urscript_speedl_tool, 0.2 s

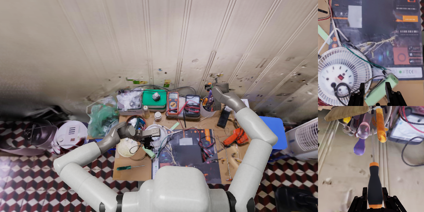R 330 1084 666, 0 78 62, -99 6 -8, 29. L -54 1204 299, 51 86 -8, 4 -11 -99, 40. Camera 1361, -1 90 43, 100 1 0

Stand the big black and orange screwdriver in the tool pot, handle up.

speedl(in_tool([0.082, 0.001, 0.088, -0.01, -0.03, 0.00]), a=5) # right
rq_move(186) # right
speedl(in_tool([0.000, 0.000, 0.000, 0.00, 0.00, 0.00]), a=5) # left
rq_move(105) # left
